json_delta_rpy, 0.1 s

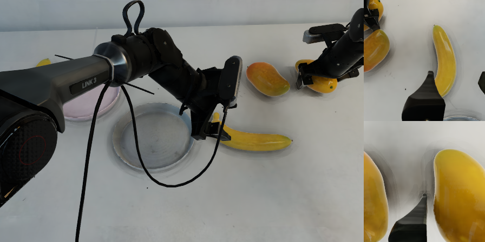R 559 -271 17, 33 9 -94, 20 -98 -2, 86. L 379 -26 92, 4 -60 -80, -95 23 -22, 66. Camera 1 42 564, 62 3 -78, 1 -100 -4

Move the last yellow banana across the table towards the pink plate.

{"right": {"position": {"x": 0.6, "y": -0.1, "z": 0.2}, "rotation": {"roll": 0.2, "pitch": -0.2, "yaw": -0.1}}}
